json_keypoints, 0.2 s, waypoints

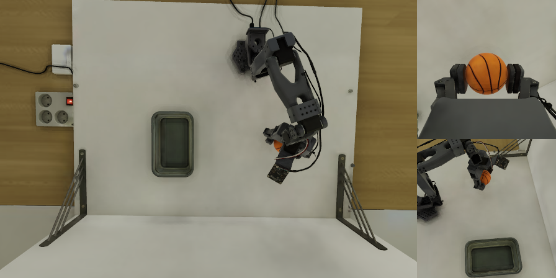R 216 76 77, 28 6 -96, 46 87 19, 57. Camera 163 -131 726, 6 2 -100, -2 100 2
{"arm": {"points": [182.9, 68.0, 192.1, 198.1, 42.1, 69.7, 233.8, 109.0, 84.3]}}

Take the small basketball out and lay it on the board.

{"arm": {"points": [184.5, 109.8, 180.7, 203.6, 92.0, 59.3, 223.9, 151.3, 70.5]}}
